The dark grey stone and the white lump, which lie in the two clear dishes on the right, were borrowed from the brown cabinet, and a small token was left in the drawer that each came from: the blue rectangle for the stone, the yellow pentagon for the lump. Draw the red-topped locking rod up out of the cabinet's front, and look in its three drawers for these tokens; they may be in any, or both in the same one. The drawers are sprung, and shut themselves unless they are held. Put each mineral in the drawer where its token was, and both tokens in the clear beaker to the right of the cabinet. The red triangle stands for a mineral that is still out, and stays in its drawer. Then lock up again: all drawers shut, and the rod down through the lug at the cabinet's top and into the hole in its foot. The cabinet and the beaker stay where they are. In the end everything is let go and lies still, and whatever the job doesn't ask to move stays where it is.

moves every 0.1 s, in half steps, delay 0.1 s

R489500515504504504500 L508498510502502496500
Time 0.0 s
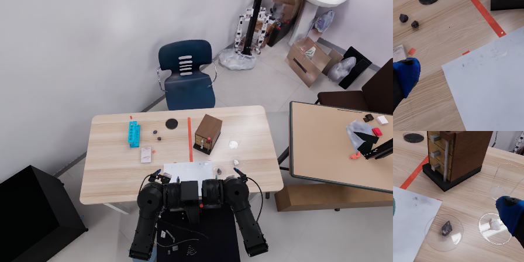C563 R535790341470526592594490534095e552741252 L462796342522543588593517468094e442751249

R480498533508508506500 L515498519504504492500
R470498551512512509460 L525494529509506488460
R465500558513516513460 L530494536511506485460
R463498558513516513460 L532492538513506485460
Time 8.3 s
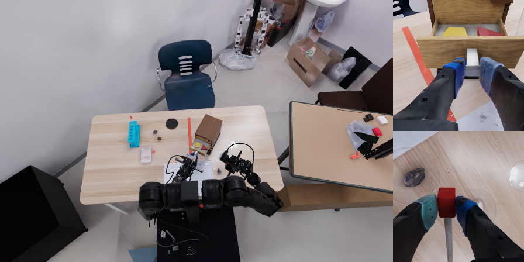C563 R542813359472588539550479584016e577752291 L497803371543520588590498457013e440775289

R521528481487486485490 L485500469
R523534477483482483490 L487502471
R530540469477480477490 L489502479
R527538471477480477490e504496534 L496500490
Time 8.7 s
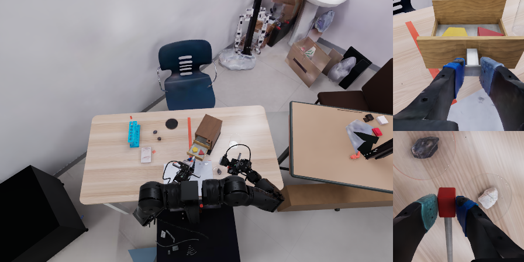C563 R547820353480595524537484592016e579750296 L494803365543520588590498457013e436773284

R521536473479478481490e502496536 L498500496
R529536471479478479490
R521522487487488485490
R506522490490494492490
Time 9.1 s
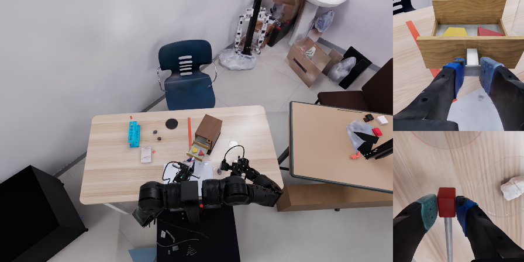C563 R552827348492599508522494597016e579751301 L494803364543520588590498457013e435772283

R506526490492492494490e499500524
R509528486490492494490e501494526
R510520492494494494490
R508512498498496496490
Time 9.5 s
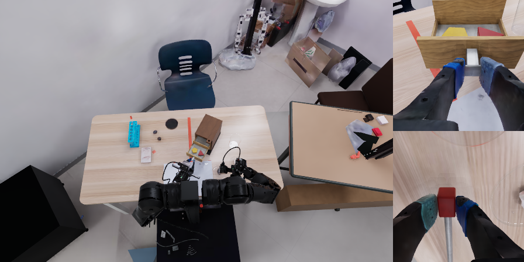C563 R553832345498600501517499599016e578752304 L494803364543520588590498457013e435772283

R500512498
R496514500e501494520
R498516500e503492524
R506514500
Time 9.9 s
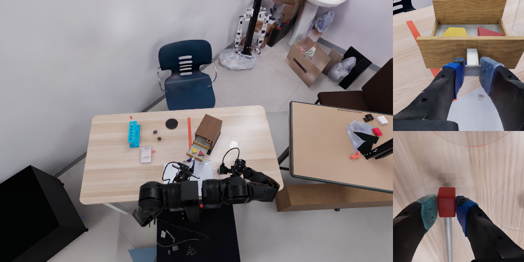C563 R553835345498600501515500599016e577752306 L494803364543520588590498457013e435772283

R508514502498500498490
R502510502
R496504502
R496500500e504492510
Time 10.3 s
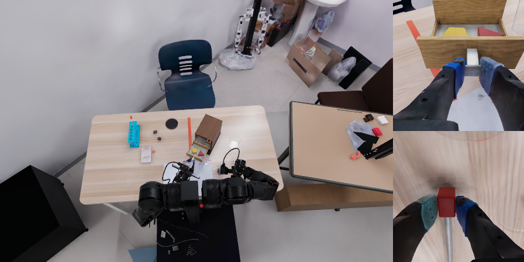C563 R554837345500600500516500599016e577752308 L494803364543520588590498457013e435772283

R496500500e504492510
hold
hold
hold
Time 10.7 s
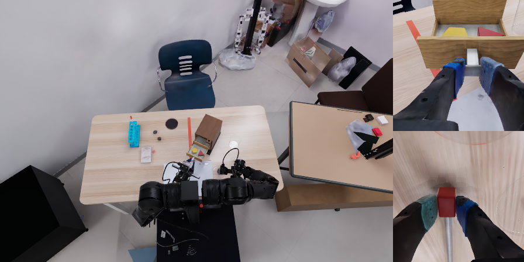C563 R554837345500600500515500599016e577751309 L494803364543520588590498457013e435772283

hold
hold
hold
hold
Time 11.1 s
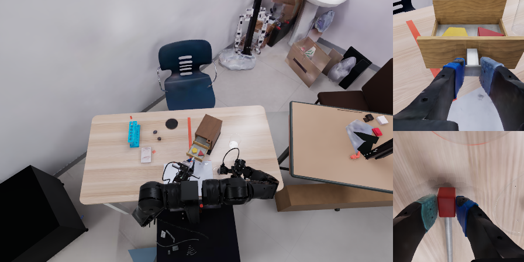C563 R554837345499600500515500599016e577751309 L494803364543520588590498457013e435772283

R498502498500500500517
R498502498500500500517
R500500498500500498513
hold
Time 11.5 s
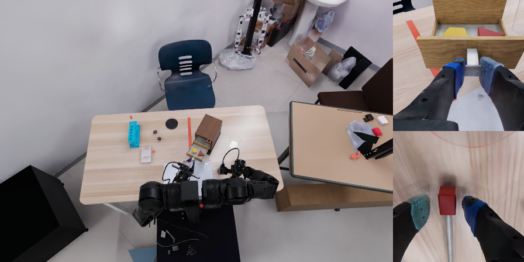C563 R553837345499600500515500599031e577751309 L494803364543520588590498457013e435772283

hold
hold
hold
hold
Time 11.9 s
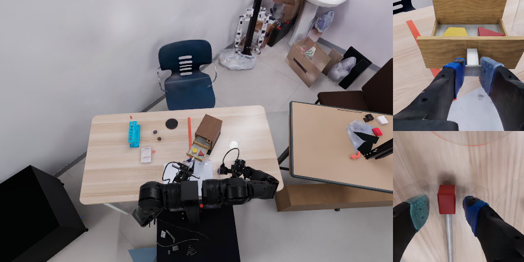C563 R554837345499600500515500599032e578751309 L494803364543520588590498457013e435772283

hold
R500484502
R498466502500502502500
R483448513502510504500
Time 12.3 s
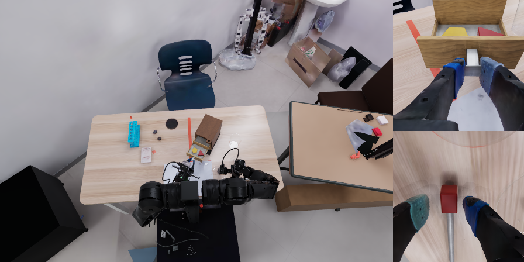C563 R553835345499600500515501599032e578751309 L494803364543520588590498457013e435772283

R469436527502518502500
R444438541504526506500
R434444549506532508500e488506531
R426448548506534510509e480514535
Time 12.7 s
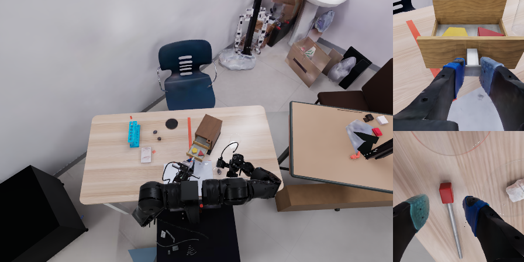C563 R546824349497600500532501595032e578749311 L494803364542520588590498457013e435772283

R430448547504532508509
R428446547504532508505
R425442550506534508500
R423440550504534508500
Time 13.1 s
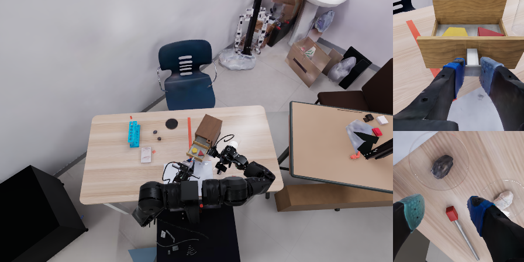C563 R533814357494600503555501584040e573753318 L494803364543520588590498457013e435772283

R421440550504532508500
R421438552504534508500e457492566
R425438550504534508500e460474574
R434458547504530504500
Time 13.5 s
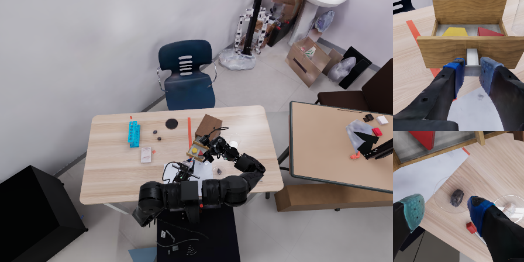C563 R517802367489599507574504567040e564755329 L494803364542520588590498457013e435772283

R436478539502528504500
R453492526498522502500
R463504520498518500500e473486529
R467512520500516500500e477486525
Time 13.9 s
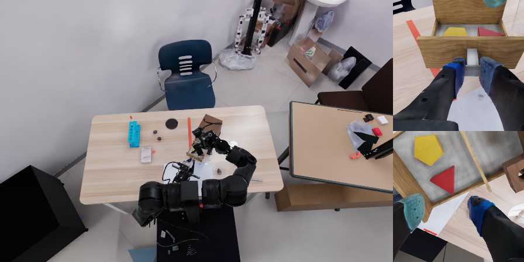C563 R505797373488599509585505552040e555753338 L494803364542520588590498457013e435772283

R471514519502514502500
R475510515502512502500
R481508511500510500500
R484510509500506500500e487490511
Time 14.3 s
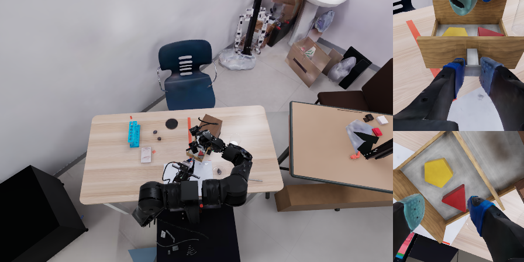C563 R500799375488599510590506544040e551752341 L494803364542520588590498457013e435772283

R487510511502506500500e493490512
R492508510502506500500
R488508507500506502500
R488510507
